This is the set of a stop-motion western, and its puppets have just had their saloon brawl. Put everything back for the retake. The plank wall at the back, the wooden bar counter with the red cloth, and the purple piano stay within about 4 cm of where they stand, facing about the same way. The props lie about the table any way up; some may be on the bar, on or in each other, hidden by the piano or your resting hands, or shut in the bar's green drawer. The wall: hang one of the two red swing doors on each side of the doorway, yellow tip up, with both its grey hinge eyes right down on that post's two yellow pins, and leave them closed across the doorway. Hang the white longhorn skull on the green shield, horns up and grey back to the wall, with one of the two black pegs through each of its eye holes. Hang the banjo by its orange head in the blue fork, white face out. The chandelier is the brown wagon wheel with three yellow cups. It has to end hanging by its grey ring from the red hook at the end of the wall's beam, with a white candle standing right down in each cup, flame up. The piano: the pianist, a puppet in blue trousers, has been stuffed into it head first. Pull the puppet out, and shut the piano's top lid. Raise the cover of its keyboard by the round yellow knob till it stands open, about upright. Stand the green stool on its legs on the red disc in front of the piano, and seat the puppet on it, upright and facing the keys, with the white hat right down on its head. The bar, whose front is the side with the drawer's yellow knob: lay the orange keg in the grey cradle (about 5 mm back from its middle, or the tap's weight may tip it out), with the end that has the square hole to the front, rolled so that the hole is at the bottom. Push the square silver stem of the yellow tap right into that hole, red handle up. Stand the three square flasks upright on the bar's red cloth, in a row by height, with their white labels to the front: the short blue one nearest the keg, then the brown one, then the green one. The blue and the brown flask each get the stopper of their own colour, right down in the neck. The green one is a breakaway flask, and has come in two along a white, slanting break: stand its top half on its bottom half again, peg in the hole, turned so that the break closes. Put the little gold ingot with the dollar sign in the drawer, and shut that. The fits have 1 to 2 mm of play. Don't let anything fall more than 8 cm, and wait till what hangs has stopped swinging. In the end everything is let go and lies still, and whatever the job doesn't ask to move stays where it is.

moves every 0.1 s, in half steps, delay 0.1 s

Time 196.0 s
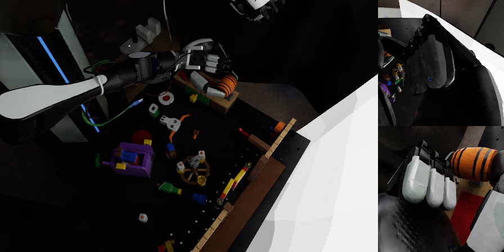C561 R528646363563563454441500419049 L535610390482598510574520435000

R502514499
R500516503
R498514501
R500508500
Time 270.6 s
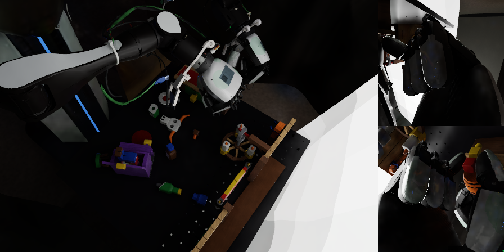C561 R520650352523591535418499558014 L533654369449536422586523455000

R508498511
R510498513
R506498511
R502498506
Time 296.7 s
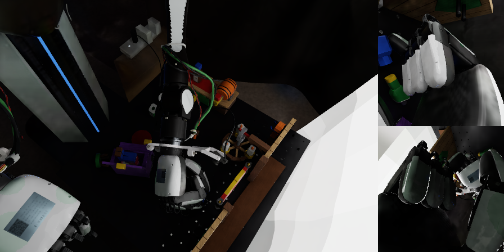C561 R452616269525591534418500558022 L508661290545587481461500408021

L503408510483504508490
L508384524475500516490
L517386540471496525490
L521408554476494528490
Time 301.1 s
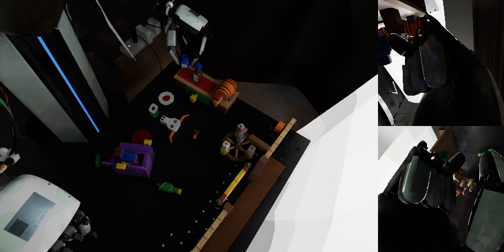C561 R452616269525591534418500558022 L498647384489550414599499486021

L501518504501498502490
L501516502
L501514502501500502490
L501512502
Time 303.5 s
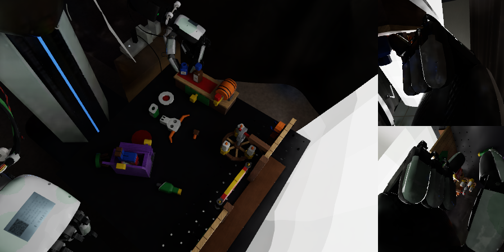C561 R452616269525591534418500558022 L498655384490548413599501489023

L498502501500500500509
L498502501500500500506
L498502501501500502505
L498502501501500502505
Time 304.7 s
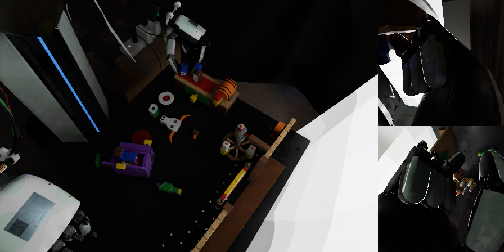C561 R452616269525591534418500558023 L498655384490548413599501489029

L498484507
L495464514
L498456517504506495500
L505456514508510487500
L510466507510514480500
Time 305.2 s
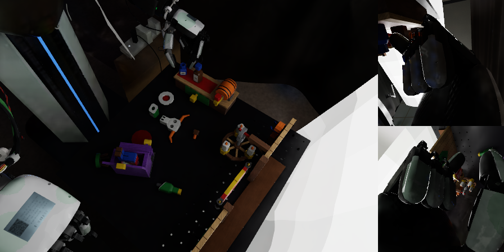C561 R452616269525591534418500558023 L496651387488551415599502487030

L510474503510518477500
L507482500512520479500
L507486500513520478500
L503488498513520480500
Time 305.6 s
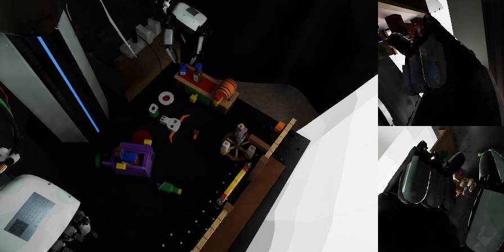C561 R452616269525591534418500558023 L497648387484562423595489472030

L500492497511520482500
L502492496511518482500
L503490498511518482500
L504488495510518483500
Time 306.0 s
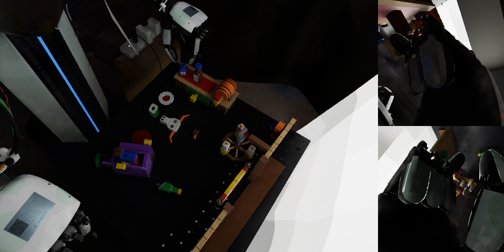C561 R452616269525591534418500558023 L496647387482570431590483460030

L505488494508518481500
L504488495508518481500
L504490495510518483500
L504490495511518482500
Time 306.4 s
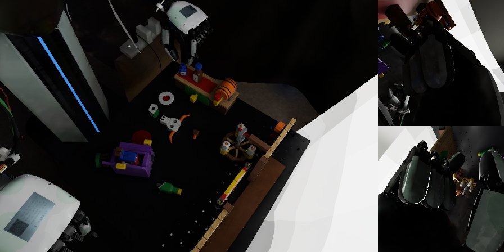C561 R452616269525591534418500558023 L496647387482577439582477447030

L504490495511518482500
L502488493508520481500
L502488493508520481500
L504490495511520482500
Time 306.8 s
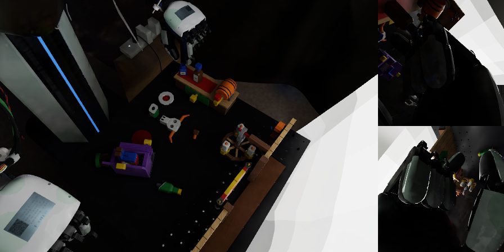C561 R452616269525591534418500558023 L496646387485585449571473435030

L502490496511520482500
L502488493510520480500
L502490493512520479500
L502490493513522480496
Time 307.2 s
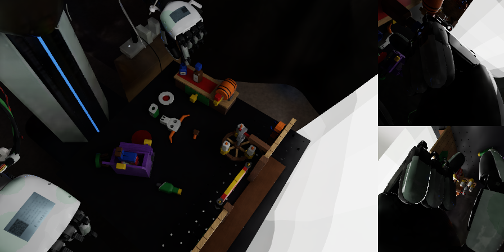C561 R452616269525591534418500558023 L496646386491592462555473421030

L500490493513522480500
L502488493513522478500
L502488493513524478500
L500490493514524479500
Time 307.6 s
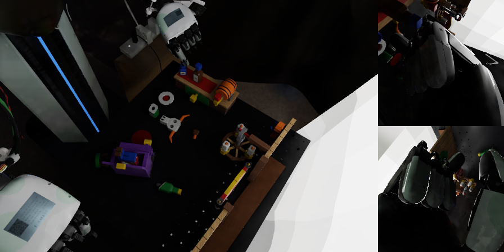C561 R452616269525591534418500558023 L496645386498596472540475412030

L501490494514524479500
L500490493513524478500
L500490493513524478500
L498492491514524479500
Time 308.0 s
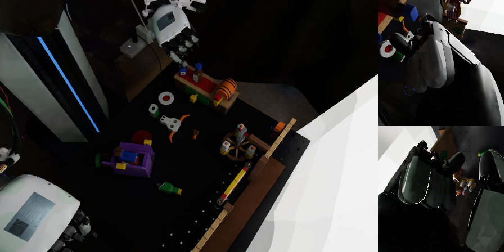C561 R452616269525591534418500558023 L496645386509598483521482404030

L500492493516524478500
L500492493513524478500
L498492491513526478500
L500496493514526479500
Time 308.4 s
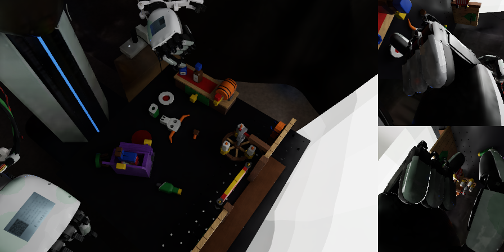C561 R452616269525591534418500558023 L496644385523597493502492400030

L500498493514524479500
L501498494508514487500
L498496494
L501496494
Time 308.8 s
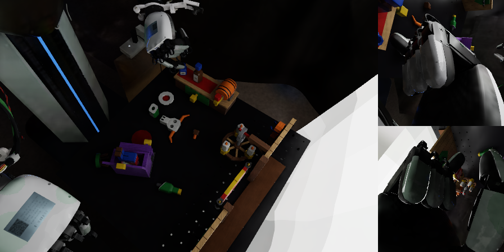C561 R452616269525591534418500558023 L496645385532595498489502401030

L501494494
L499494496
L499496496
L499496496
L499496496
L499496496
L499496496
L499496496
L499496496
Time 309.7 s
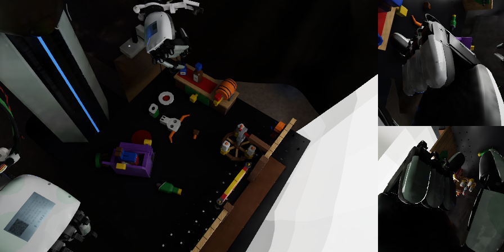C561 R452616269525591534418500558023 L496644385533594498489501401030

L499496496
L499498496
hold
hold
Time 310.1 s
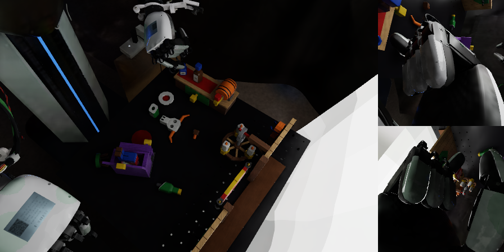C561 R452616269525591534418500558023 L496644384533594497489501401030

L499496498
L499498498
hold
hold
hold
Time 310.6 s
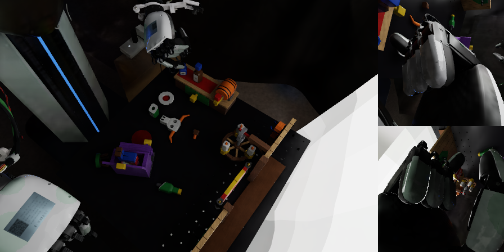C561 R452616269525591534418500558023 L496644384533594497489501401030

hold
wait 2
L501510502499494498500
L505518504498488497500
L496520501498492501500
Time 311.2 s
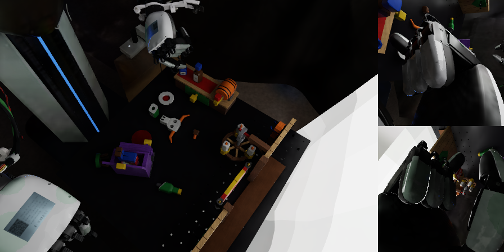C561 R452616269525591534418500558023 L498644385536593497492500400030

L490522497
L496520498
L500520500
L501520502501498502500
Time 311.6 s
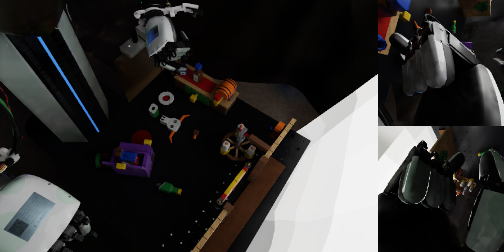C561 R452616269525591534418500558023 L497648385535594497494500400030

L500514500
L499512498
L502514499
L502512499
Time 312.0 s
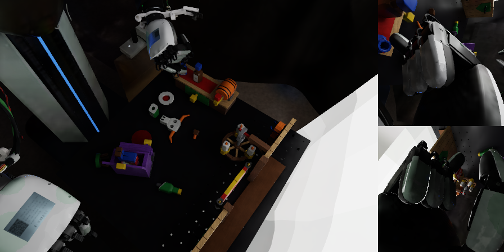C561 R452616269525591534418500558023 L497650385535594498495500400030

L500508500
hold
hold
hold
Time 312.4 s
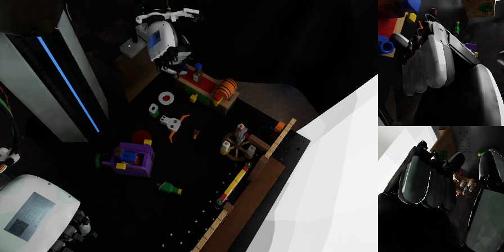C561 R452616269525591534418500558023 L497651385534594498495500400030

hold
L500500500500500500472
L500500500500500500472
L500500500500500500484
L500500500500500500491
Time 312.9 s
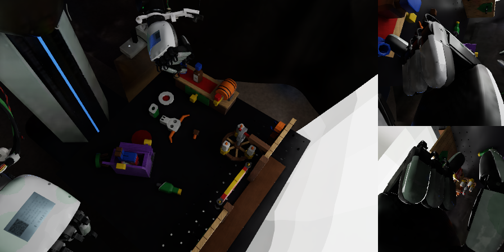C561 R452616269525591534418500558023 L497651385534594498495500400014

L500500500500500500491
L500500500500500500491
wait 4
L497478500
L495458496500502503491
L498462497
L510474500
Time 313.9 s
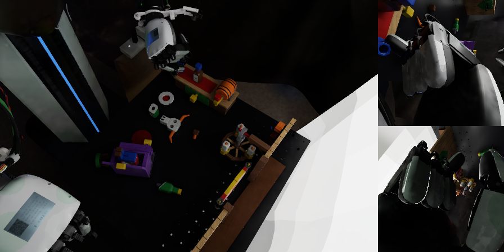C561 R452616269525591534418500558023 L496648384532595498493500400014

L507490502
L503496500
hold
hold
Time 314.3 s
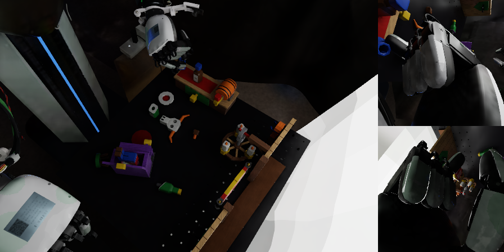C561 R452616269525591534418500558023 L497646385533594498494500400014

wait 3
L509464478488506494491
L517430457477512490491
L529424445472518489491
L535434446473522491491
L537454452480526490491
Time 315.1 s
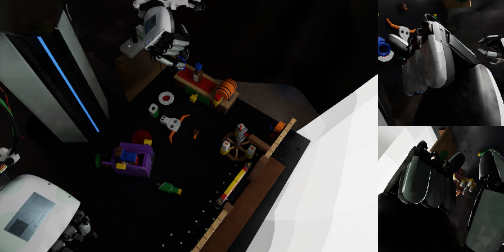C561 R452616269525591534418500558023 L497636376533592481482486403014

L538464454483530490491
L539482463491532492491
L544494469497534492491
L554516482507530492491
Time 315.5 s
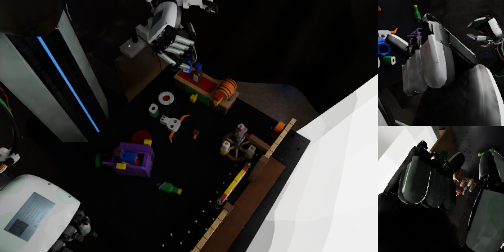C561 R452616269525591534418500558023 L502631368529589465457480412014

L564530492514526489491
L559540498517520492491
L550538500515512494491
L533530497510508497491
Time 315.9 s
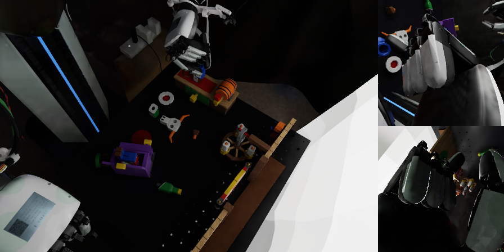C561 R452616269525591534418500558023 L512638369529592472444493418014

L520528497509506498491
L513526498507504500491
L509526498506502501491
L507522500506502501491
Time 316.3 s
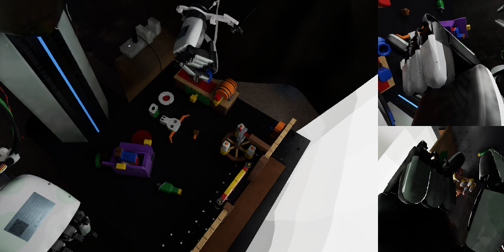C561 R452616269525591534418500558023 L515642369529593476441497419014

L506522501506502501491
L506520501506502501491
L504520502506502501491
L504518502506504501491
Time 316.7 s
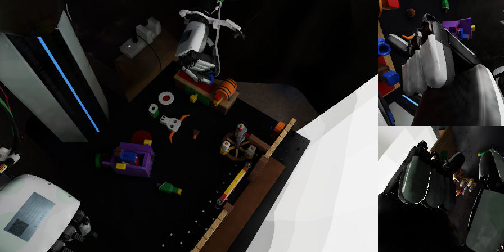C561 R452616269525591534418500558023 L516645369528593478441499420013

L503516500
L502510499
L499506498
hold
